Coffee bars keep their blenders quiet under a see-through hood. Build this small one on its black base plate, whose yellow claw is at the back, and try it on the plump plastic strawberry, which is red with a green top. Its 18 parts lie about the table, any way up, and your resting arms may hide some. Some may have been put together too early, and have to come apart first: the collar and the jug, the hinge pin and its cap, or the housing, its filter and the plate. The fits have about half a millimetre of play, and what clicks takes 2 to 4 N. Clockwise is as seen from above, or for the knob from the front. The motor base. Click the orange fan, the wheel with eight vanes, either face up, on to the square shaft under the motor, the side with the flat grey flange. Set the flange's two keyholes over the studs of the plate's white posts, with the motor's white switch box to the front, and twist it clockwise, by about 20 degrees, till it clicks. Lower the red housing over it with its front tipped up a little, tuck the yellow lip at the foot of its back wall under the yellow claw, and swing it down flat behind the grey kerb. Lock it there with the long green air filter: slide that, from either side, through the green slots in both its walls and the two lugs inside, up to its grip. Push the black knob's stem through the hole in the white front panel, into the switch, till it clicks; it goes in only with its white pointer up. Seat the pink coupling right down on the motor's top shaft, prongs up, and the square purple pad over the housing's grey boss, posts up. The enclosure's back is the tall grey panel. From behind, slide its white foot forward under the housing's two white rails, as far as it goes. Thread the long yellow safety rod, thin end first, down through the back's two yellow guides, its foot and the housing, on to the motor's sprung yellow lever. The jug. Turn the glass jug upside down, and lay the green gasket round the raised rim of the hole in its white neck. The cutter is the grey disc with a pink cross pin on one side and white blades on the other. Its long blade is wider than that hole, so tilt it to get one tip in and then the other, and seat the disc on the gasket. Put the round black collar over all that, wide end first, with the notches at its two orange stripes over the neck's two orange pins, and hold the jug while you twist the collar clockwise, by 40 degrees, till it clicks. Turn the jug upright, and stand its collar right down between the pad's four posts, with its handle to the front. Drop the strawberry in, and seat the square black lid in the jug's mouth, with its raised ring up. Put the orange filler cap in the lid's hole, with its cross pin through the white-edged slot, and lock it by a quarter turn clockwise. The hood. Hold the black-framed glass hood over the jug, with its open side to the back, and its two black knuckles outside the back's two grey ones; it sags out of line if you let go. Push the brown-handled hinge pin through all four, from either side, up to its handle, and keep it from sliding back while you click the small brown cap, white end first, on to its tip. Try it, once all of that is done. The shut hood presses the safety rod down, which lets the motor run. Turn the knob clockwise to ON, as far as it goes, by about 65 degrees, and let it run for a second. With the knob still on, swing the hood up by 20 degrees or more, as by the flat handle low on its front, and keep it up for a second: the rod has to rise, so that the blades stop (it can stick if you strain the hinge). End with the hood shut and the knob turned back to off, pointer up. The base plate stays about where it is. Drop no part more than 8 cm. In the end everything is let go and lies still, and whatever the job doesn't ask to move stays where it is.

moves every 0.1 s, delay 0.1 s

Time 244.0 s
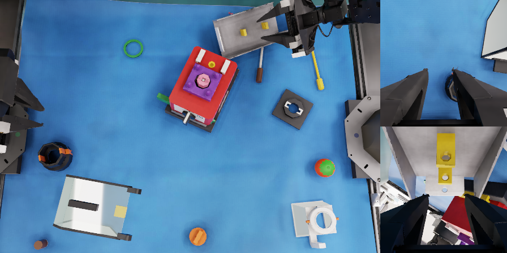C577 R544677349427567515529550419034 L438642286548588500503499400022

R502499500
R501498498
R501497497
R501498496
R500497497
R500497497
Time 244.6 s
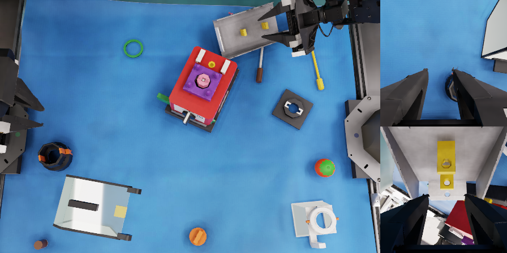C577 R544678349427567516527549417034 L438642286548588500503499400022

R500496498
R500496499
R500497500
hold
hold
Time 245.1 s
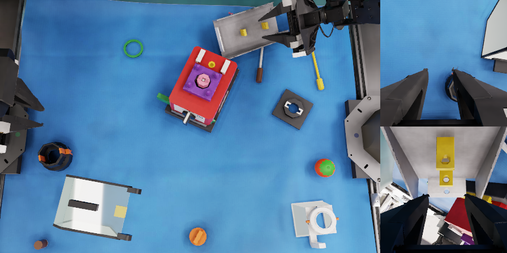C577 R544677349427566516527550418034 L438642286548588500503499400022

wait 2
R492507502
R484513503
R481516504499499500500
R480513503
R483510503
